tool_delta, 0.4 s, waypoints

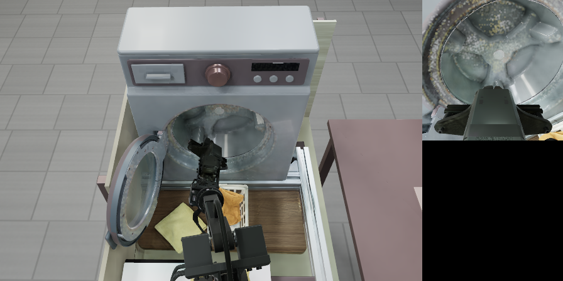R -23 684 503, 0 34 94, 81 55 -20, 3. Camera 927, -2 80 60, 100 2 0

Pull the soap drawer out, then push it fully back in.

R546444457514513541511
